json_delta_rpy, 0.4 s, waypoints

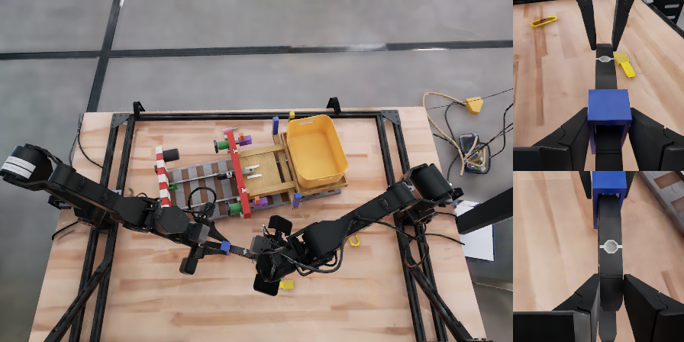R -130 1 114, 17 60 -79, 97 -26 1, 15. L -108 88 109, -22 -84 -50, -97 25 -1, 25. Camera -315 -10 1017, 43 1 -90, -1 -100 -1

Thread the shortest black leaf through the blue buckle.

{"right": {"position": {"x": 5.8, "y": 22.1, "z": 1.9}, "rotation": {"roll": -1.6, "pitch": 0.7, "yaw": 0.0}, "grip": 0.00}, "left": {"position": {"x": 0.3, "y": -0.1, "z": -0.1}, "grip": 0.00}}
